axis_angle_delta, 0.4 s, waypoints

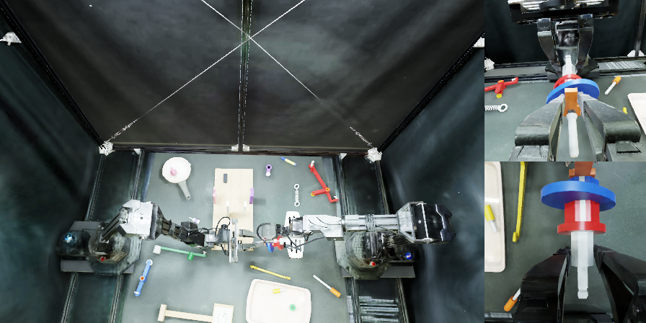R 14 -170 124, -2 17 -99, 100 0 -2, 22. L 14 -79 123, -1 -100 9, -100 1 -2, 13. Camera -218 11 1249, 43 -1 -90, 2 -100 2

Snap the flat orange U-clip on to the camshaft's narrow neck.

right position: 0.0 0.1 0.0; rotation: -0.68 -0.31 0.66 0.3; gripper: 0.0
left position: 0.0 -0.4 0.0; rotation: 0.01 0.93 -0.37 1.7; gripper: 0.0
